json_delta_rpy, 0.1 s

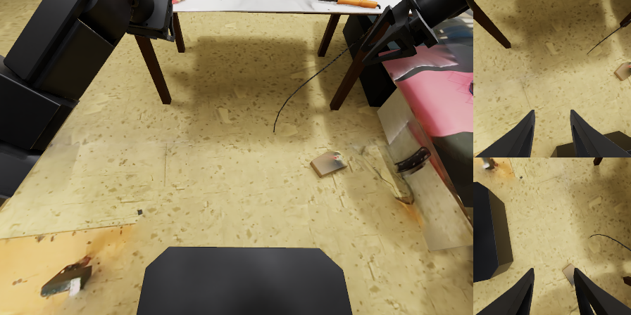R 615 -240 102, 10 52 -85, 98 -20 -1, 42. L 671 187 103, 52 -11 -85, -22 -98 0, 38. Base. Camera 215 24 365, 50 0 -87, 1 -100 0

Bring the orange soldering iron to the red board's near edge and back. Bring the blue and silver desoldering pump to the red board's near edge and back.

{"base": {"forward": 5.0, "left": -0.6, "turn_left": 0.0}}
